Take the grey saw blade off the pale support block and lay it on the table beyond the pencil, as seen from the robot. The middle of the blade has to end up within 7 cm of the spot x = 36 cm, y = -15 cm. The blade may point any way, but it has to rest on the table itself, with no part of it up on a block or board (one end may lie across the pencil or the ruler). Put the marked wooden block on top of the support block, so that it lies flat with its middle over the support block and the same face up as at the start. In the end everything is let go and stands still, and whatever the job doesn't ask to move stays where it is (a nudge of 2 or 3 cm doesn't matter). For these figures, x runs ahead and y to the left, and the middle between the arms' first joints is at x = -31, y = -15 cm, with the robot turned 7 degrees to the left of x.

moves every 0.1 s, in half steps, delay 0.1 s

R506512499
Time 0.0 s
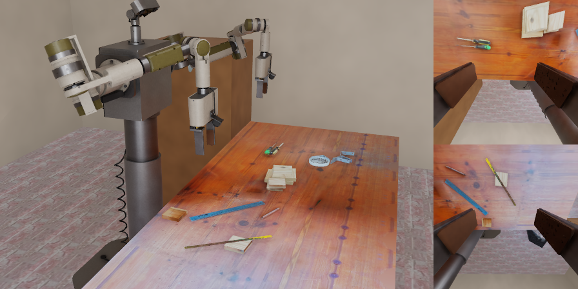C520 R493631596503600500466501406084 L553634777498600501469501405084

R517548490501494496500
R531592483502488494500 L497504501
R538630477503484492500
R534658475500478490500
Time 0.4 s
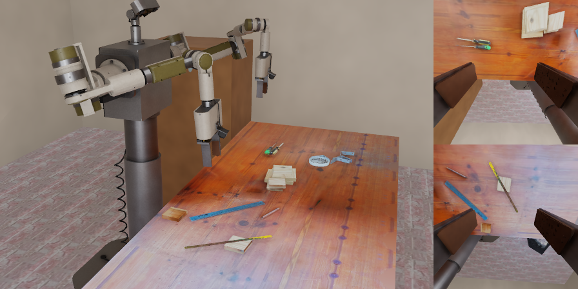C520 R501648594510599502474505403084 L552635777498600501469501405084

R520674475497474491500
R504678481497470491500
R487672486495468489500
R472658495494468491500
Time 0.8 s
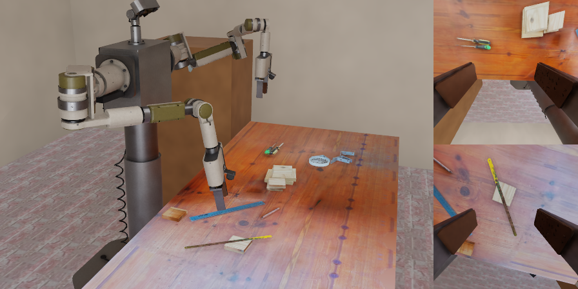C520 R506684591521598503498504400084 L552635777498600501469501405084

R464632499495472494500
R464600502497478498500
R472560502497486501500
R484524499
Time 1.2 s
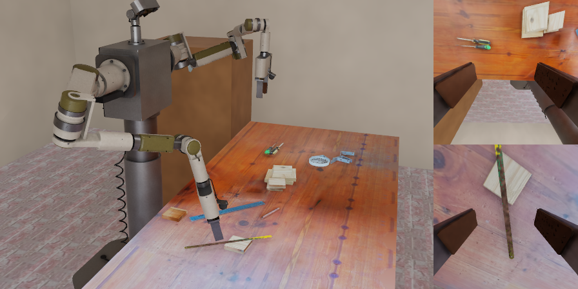C520 R501705592524597505514501401084 L552635777498600501469501405084

R492506497
R495502497
R496504495
R496504495
R495502497
hold
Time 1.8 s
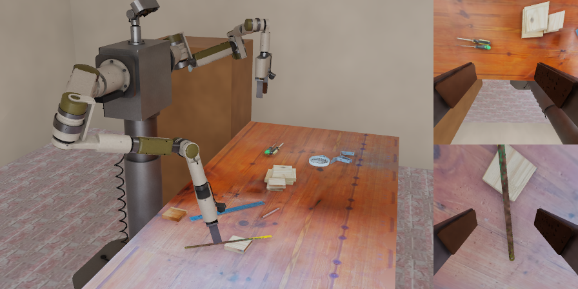C520 R501705592524597505515501401084 L552635777498600501469501405084

hold
hold
hold
R499512497500490500460
R501522496500480500460
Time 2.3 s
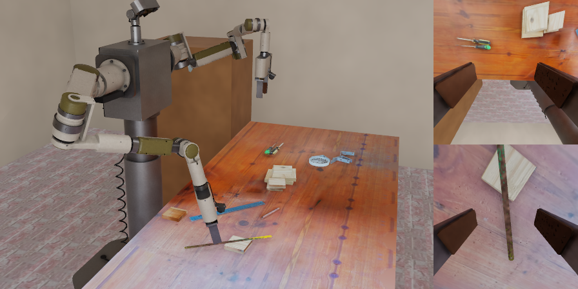C520 R501706592524597505519500402063 L552635777498600501469501405084

R499526494500488500466
R498526499500496500479
R497528501500498500492
R499528502
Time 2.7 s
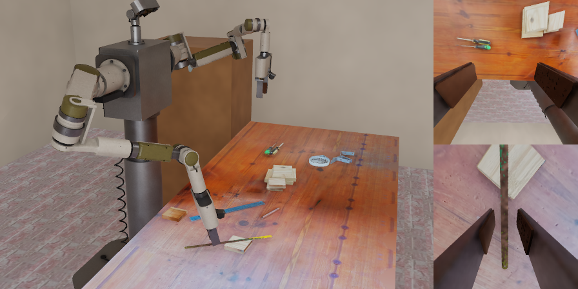C520 R500712591524597507525500403030 L552635777498600501469501405084

R499520502
R499512502
R500504500500500500471
R500500500500500500471
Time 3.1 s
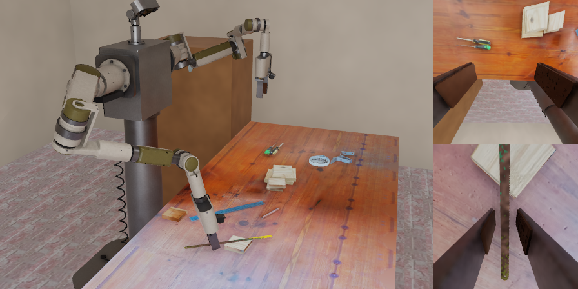C520 R500715591524597507525500403011 L552635777498600501469501405084

R500500500500500500490
R500500500500500500490
R500500500500500500490
R500496500
R500492500
R500484500
R500476500
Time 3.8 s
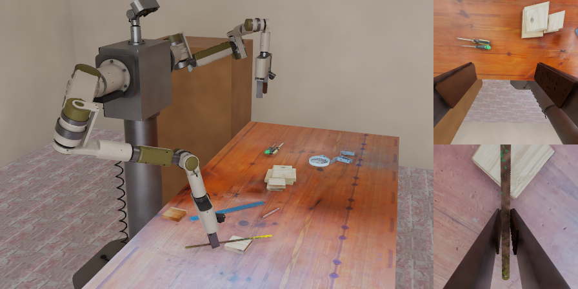C520 R500713591524597507525500403011 L552635777498600501469501405084

R501472498
R501470498
R501470498
R503472499
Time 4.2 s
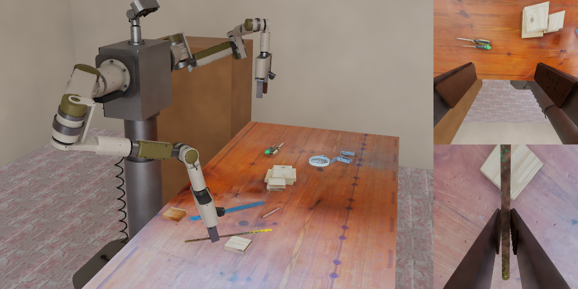C520 R500707591524597507525500403011 L552635777498600501469501405084

R503472499
R500472500
R500484500
R501496498
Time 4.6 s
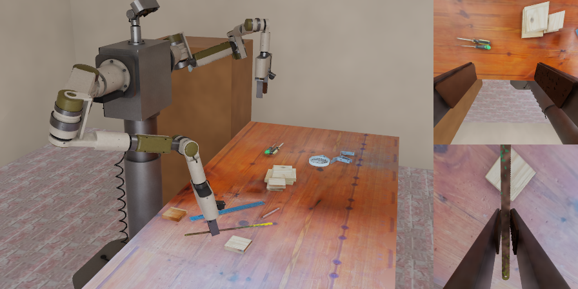C520 R500702591524597506525500403011 L552635777498600501469501405084

hold
hold
R509500501
R530506506
R557512515
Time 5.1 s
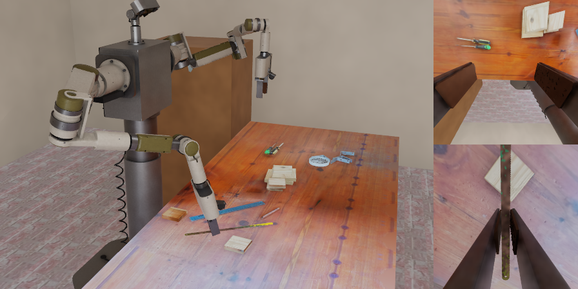C520 R503703591524597506525500403011 L552635777498600501469501405084

R580514529
R601516543
R614516557
R620512573500502500490
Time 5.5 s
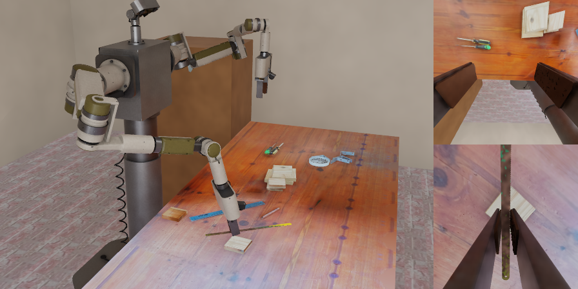C520 R523706598524597506525500403011 L552635777498600501469501405084

R622510587
R617506601
R606500607
R591496607
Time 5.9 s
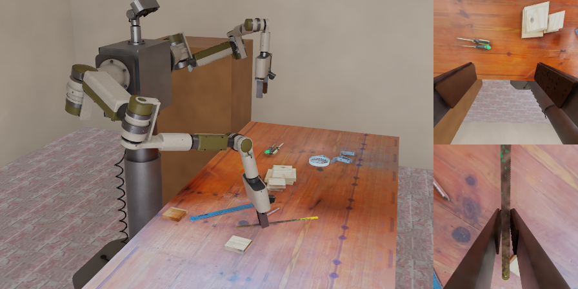C520 R548708617524597506524500403011 L552635777498600501469501405084

R575494603
R557494590502500501490
R540494569
R522494542
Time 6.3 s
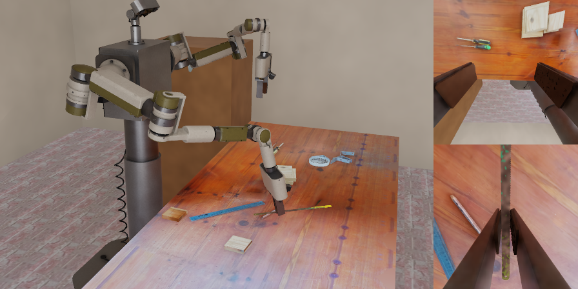C520 R561707635524597506524500403011 L552635777498600501469501405084

R507498517
R502500504
hold
hold
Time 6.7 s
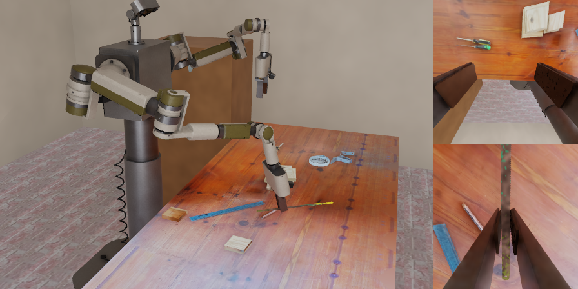C520 R562706638524597506524500403011 L552635777498600501469501405084

hold
R500512500499502497490
R500522500
R498528499
R498528499
R497528501
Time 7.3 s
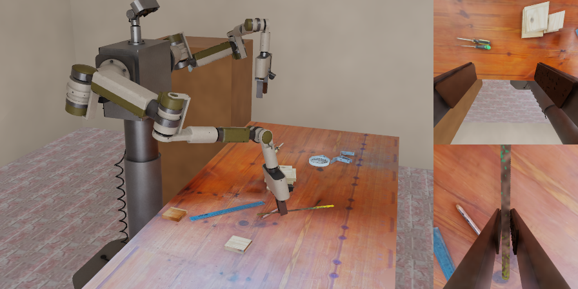C520 R562711637525597506522500403011 L552635777498600501469501405084

R499528502
R499520502
R499512502
R500506500500500500514
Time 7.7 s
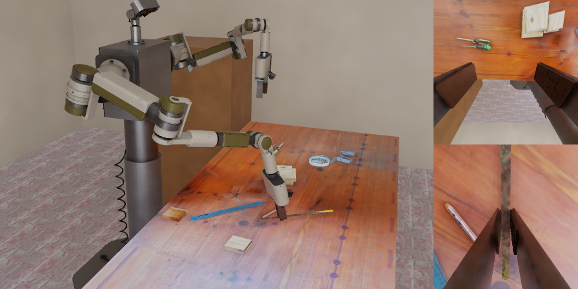C520 R562715638525597506522500403011 L552635777498600501469501405084

R500502500500500500512
hold
hold
hold
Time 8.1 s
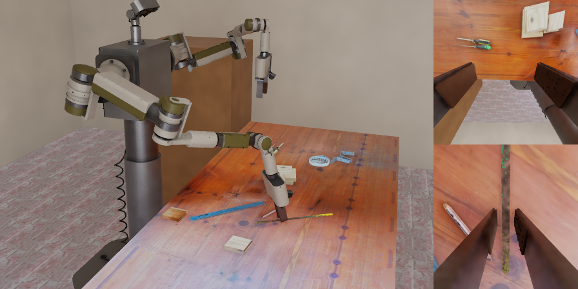C520 R562716638525597506522500403023 L552635777498600501469501405084

hold
R500494500
R500492500
R501484498
R500476500
R500472500500506500540
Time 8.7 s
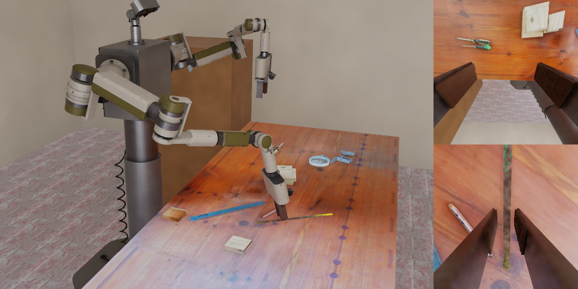C520 R562713638525597506523500403023 L552635777498600501469501405084

R501472498500510500540
R503472499500510500539
R502472501500510500521
R500472500500510500505
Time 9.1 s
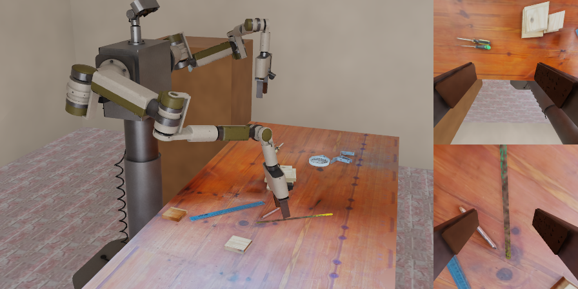C520 R562707638525597504516500401084 L552635777498600501469501405084

R501472498500510500500
R501484498500506500500
hold
hold
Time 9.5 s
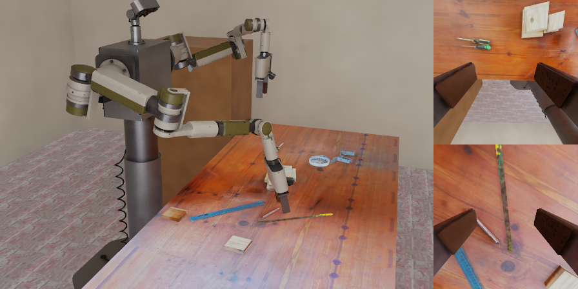C520 R562703638525597503511500401084 L552635777498600501469501405084

hold
R492502502502502501500
R468508507505506506500
R436512512509512511500
R405516514510518517500
